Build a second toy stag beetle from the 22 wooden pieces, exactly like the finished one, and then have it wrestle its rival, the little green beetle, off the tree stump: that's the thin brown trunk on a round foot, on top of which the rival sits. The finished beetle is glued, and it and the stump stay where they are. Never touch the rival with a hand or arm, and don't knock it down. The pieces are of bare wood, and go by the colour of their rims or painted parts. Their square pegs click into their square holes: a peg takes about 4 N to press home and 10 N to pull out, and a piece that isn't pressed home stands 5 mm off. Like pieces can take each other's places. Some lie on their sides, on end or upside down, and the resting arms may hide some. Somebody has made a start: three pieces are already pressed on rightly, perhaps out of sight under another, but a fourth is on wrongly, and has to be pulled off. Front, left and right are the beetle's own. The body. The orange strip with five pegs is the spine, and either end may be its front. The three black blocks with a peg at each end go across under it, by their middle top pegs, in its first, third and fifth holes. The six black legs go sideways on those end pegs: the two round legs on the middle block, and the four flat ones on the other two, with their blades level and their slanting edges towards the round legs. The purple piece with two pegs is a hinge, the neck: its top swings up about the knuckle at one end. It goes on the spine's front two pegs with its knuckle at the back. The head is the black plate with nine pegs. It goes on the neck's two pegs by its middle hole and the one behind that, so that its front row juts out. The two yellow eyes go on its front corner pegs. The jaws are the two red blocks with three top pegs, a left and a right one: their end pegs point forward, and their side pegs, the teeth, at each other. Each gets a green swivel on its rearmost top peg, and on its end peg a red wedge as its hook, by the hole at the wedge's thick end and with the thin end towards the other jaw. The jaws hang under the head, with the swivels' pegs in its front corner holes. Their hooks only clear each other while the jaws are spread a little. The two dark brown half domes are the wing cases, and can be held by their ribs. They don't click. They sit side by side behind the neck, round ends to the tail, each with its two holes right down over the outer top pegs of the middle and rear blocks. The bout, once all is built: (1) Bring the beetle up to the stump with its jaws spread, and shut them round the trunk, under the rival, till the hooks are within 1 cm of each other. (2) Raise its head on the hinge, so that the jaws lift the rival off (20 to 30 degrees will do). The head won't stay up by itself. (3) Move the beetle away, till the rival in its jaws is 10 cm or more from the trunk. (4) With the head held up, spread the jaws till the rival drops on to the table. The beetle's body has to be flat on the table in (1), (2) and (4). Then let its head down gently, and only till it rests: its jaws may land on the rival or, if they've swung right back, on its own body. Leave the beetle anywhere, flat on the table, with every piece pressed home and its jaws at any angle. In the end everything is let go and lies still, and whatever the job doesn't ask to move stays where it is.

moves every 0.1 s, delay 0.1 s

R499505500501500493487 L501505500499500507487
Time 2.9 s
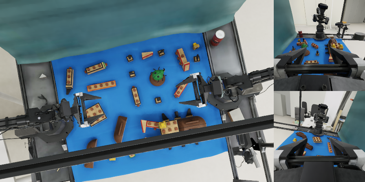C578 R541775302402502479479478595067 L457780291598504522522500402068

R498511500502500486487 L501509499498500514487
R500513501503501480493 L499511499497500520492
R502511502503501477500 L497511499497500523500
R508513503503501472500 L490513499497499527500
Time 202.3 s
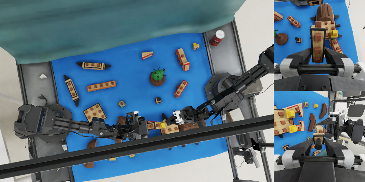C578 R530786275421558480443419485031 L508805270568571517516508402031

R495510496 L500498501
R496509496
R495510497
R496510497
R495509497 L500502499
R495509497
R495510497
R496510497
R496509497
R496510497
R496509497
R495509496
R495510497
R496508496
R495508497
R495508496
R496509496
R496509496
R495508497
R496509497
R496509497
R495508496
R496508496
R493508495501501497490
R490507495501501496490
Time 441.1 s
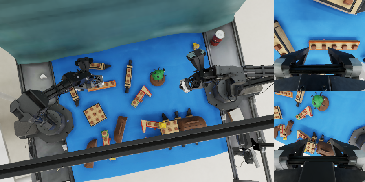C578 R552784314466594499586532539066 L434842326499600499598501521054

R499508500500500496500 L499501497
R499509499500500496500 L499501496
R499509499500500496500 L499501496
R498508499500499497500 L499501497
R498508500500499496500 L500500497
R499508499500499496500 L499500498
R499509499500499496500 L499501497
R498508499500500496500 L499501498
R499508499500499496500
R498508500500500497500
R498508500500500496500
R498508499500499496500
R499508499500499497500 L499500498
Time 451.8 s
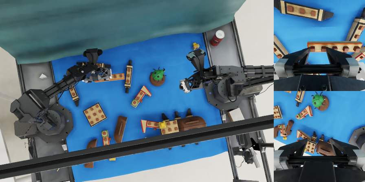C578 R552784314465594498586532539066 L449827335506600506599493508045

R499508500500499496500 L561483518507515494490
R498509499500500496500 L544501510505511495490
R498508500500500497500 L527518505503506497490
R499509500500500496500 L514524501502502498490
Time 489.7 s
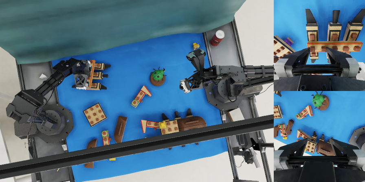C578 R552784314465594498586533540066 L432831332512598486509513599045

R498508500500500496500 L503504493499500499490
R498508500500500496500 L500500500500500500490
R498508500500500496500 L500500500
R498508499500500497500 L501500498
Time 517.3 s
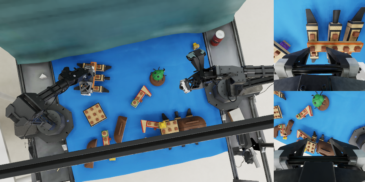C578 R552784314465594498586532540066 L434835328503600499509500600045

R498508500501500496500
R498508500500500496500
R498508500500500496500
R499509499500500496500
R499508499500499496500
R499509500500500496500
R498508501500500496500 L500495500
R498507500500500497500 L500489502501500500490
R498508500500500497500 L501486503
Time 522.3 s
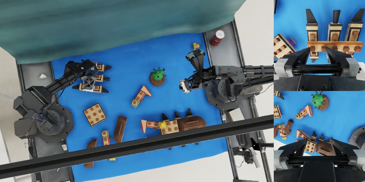C578 R552785314466594498586532540066 L435831329488598485508516598045

R499506500 L500500500500500500490
R499506500
R499506500
R499507500
R499506500 L501500501
R499506500 L501498504501500501490
R499506501 L502497503
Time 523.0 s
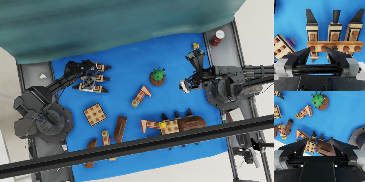C578 R552785314466594498586532540066 L435831329487598485508516598045

R499505500 L502498503
R499505500 L499498501
R499505501 L498500499500499500490
R499506500 L497499498
R499507500 L497497499
R499505500 L496497499
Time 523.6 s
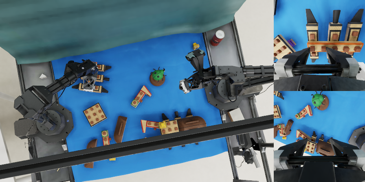C578 R552785314466594498586532540066 L435831329486598485509516598045

R499506501 L496497499
R499506501 L496498499
R499506500 L495497498
R499505501 L496497499
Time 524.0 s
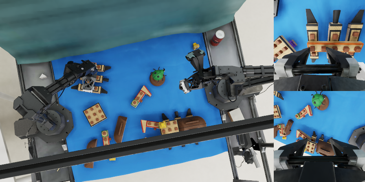C578 R552785314466594498586532540066 L434831328485598484508517598045

R500507500 L496497500
R499505500 L497497502
R499506501 L498499503
R500506500 L499501503503499496490
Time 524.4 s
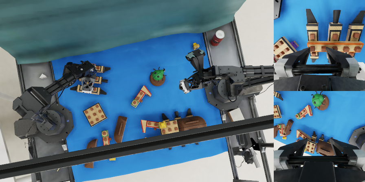C578 R552785314466594498586532540066 L433832326485597483508518598045

R499506500 L499503502505498494490
R499505501 L499504502506498493490
R499506500 L499505502506498493490
R499505500 L499504502506499492490
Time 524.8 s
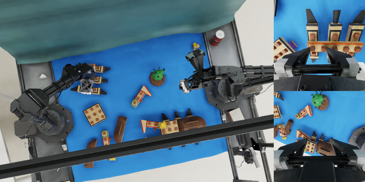C578 R552785314466594498586532540066 L433833326490599488508513599045

R499506501 L500504503507499492490
R499506500 L499505503507499493490
R499506500 L500505504507499493490
R499506501 L501503505505500494490
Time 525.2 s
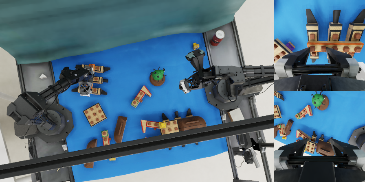C578 R552785314466594498586532540066 L432836325497600494508507599045

R499506500 L500501505503499496490
R500506500 L501498504
R499505501 L500498503
R499506501 L500500500500500500490
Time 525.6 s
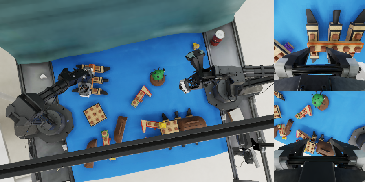C578 R552785314466594498586532540066 L432837325500600495508505600045

R499506500
R499506501
R499506500
R500506500
R499506501
R500506501
R499506500
R499505500
R499506501
R499506500
R499506500
R499506500
R499506500
R500507501501500497500
R499506500
R499506500
R499506500
R499506500
R500506500
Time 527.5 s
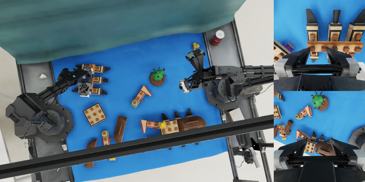C578 R552785314467594499586531540066 L432837325500600495508505600045

R499505499
R500505499
R500505499
R500504499
R500504500
R499504499
R500504499
R500504500
R500504499
R500504500 L499503498501501500490
R500504500 L498505497
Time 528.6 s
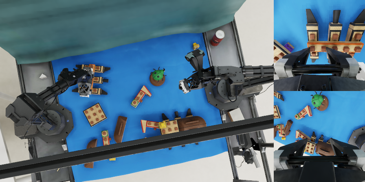C578 R552785314467594499586531540066 L432837325500600496508504600045

R500505500 L497506496502501499490
R500503499 L497506496501501500490
R500504499 L496509496499501501490
R500504499 L500500500500500500490
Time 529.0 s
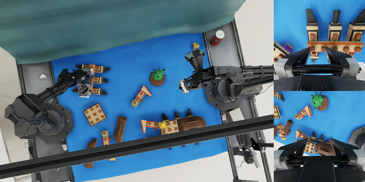C578 R552785314467594499586531540066 L432837325502600497509502600045

R500503500
R500504499
R500504499
R500504500 L499503498497500501490
R500503500 L498502498496500501490
R500504499 L498502497494500502490
R500504499 L498502496493500502490
R500504500 L497504496495500503490
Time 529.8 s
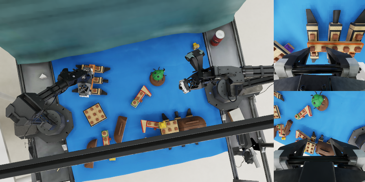C578 R552785314467594499586531540066 L432837325501600494509506599046

R500504499 L498504496497501504490
R500504500 L496506494498500502490
R500503500 L495507492499500500490
R500503499 L495506492498500498490
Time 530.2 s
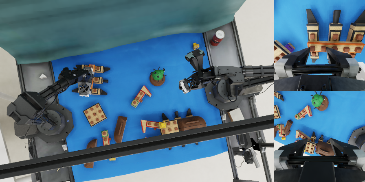C578 R552785314467594499586531540066 L432837325500600493509507599045

R499504499 L493507492496500499490
R500504500 L494508492495500502490
R500503500 L496509493494500505490
R500504499 L495511492495501507490
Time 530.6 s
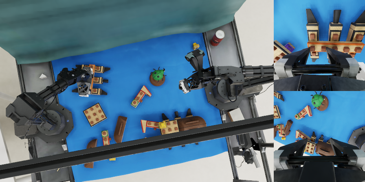C578 R552785314467594499586531540066 L432837325502600492509507599046

R500504499 L494513491496500507490
R500504499 L493514489497500504490
R500505499 L500500500500500500490
R500503499 L500500500
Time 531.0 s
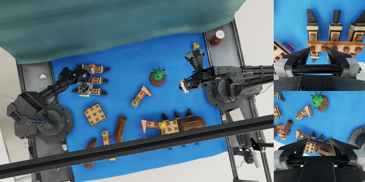C578 R552785314467594499586531540066 L432837325500600492509508599045

R500504500
R500505500 L499502499
R500504499 L500495501501500500490
R500504499 L501489502
R500504499 L500485502
R500504499 L501483503
R500503499 L502481505503499498490
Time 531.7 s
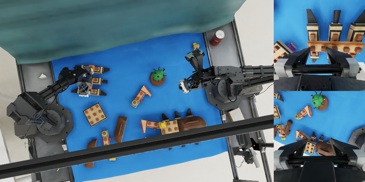C578 R552785314467594499586531540066 L431836324498599490509510599045

R500505499 L505479506504499497490
R500503499 L504483506504499497490
R500504499 L503488506503500498490
R500504499 L504492506503499498490
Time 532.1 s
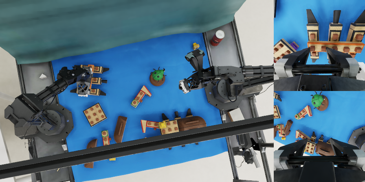C578 R552785314467594499586531540066 L431833324498599490509510599045

R500504500 L504492506503500498490
R500504500 L504492506503500498490
R500504500 L504492506503500498490
R500504499 L504492506503500498490
R500504499 L503493505503500498490
R500503499 L504492506503500498490
R500505499 L505492506503500498490
R500503500 L504492507503500498490
R500503500 L504493506503499498490
R500505499 L504493506503500498490
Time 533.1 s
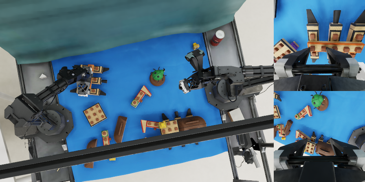C578 R552785314467594499586531540066 L431832324497599490509510599045

R500504500 L503493505503500498490
R500503499 L504492506503500498490
R500503499 L504493507503500498490
R500503499 L504493506503499498490
R500503500 L504492506503500498490
R500504499 L504493506503500498490
R500505499 L504493506503500498490
R500504499 L505493506503500497490
R500503499 L504494506503500498490
R500504499 L504493506503500498490
R500503500 L503493506503500498490
R500503500 L504493506503500498490
R500504499 L505485506503500497490
R500504499 L504477506503500498490
R500504499 L506475509504507497490
R500504500 L507477512504515497490
R500504499 L510481516505525496490
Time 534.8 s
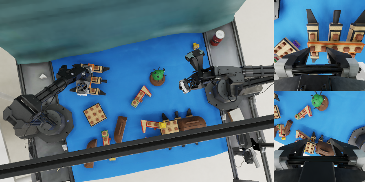C578 R552785314467594499586531540066 L431828324497599490514511598045

R500504499 L512484519505530497490
R500503500 L512488521505534497490
R500504500 L513490521505535498490
R500503499 L513491521505536498490
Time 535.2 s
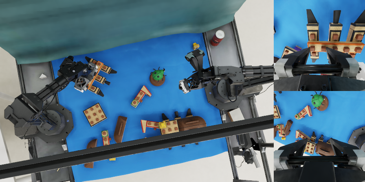C578 R552785314467594499586531540066 L434825329497600493551508586045

R500504500 L514491521505536498490
R500504499 L514492521505536498490
R500505499 L515491522505537498490
R500504499 L514492521505536499490
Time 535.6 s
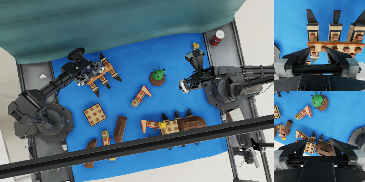C578 R552785314467594499586531540066 L436825334495600496584506554045

R500504500 L515492521505535499490
R500503500 L514493520505532499490
R500504500 L513494519505530499490
R500502499 L511501516505521499490
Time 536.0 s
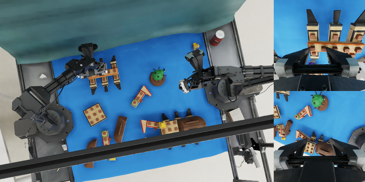C578 R552785314467594499586531540066 L439825338493600499599507514045

R500504500 L510509513504513498490
R500503499 L509513509504508498490
R500504499 L506513507503504498490
R500504499 L503507504503501498490
